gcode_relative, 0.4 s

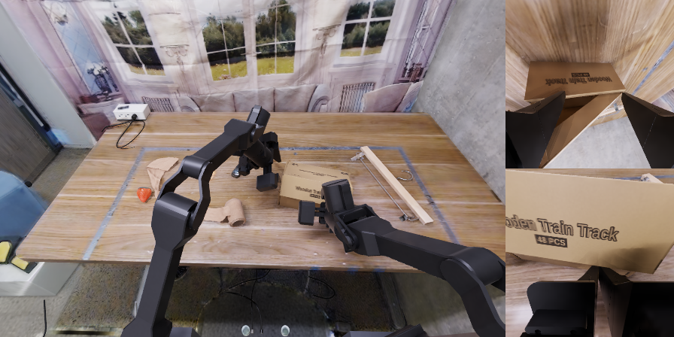R 357 -176 60, 73 -7 -68, -10 -100 0, 0. L 487 -36 87, 21 -54 -82, 96 -3 27, 71. Camera -47 26 653, 69 3 -72, 2 -100 -2

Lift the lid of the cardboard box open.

T1 G91 G1 X34.4 Y-11.6 Z84.7 A0.3 B5.3 C0.0 S0.6
T2 G91 G1 X0.0 Y0.0 Z0.0 A0.0 B0.0 C0.0 S71.5
